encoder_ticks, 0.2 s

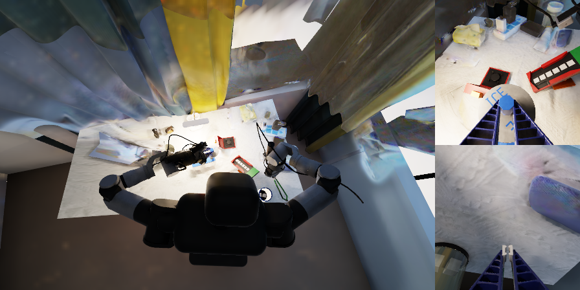R joints -63 -72 83 -103 -82 73 -69, 245 -337 52, -21 -11 -97, 47 -88 0, 13. L joints -30 70 -50 -125 56 19 88, 361 52 183, 42 -76 -50, -87 -49 1, 18. Camera 42 21 1297, 30 0 -95, 3 -100 1
1334,1225,2994,874,1120,2883,1259,13,1703,2849,1479,629,2681,2265,3050,18

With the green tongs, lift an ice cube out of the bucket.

1348,1241,3004,882,1140,2864,1259,0,1703,2849,1479,629,2681,2265,3050,0
